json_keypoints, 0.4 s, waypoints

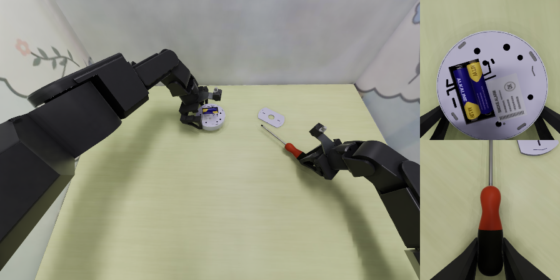R 455 -268 33, 37 36 -86, 66 -75 -2, 29. L 629 54 22, -7 -37 -93, -98 18 0, 94. Base. Camera 218 27 556, 50 0 -86, 0 -100 0
{"right": {"points": [410.4, -310.8, 135.4, 438.9, -249.8, 33.1, 471.3, -286.6, 32.0]}, "left": {"points": [636.7, 98.6, 133.3, 572.4, 64.6, 22.1, 684.6, 43.6, 22.3]}, "base": [0.0, 0.0, 0.000]}

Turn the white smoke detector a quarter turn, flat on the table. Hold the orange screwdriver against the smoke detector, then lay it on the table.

{"right": {"points": [406.2, -313.7, 126.2, 444.6, -263.9, 23.5, 457.8, -279.0, 23.1]}, "left": {"points": [635.5, 100.9, 132.6, 577.2, 65.3, 21.6, 677.2, 46.9, 21.5]}}
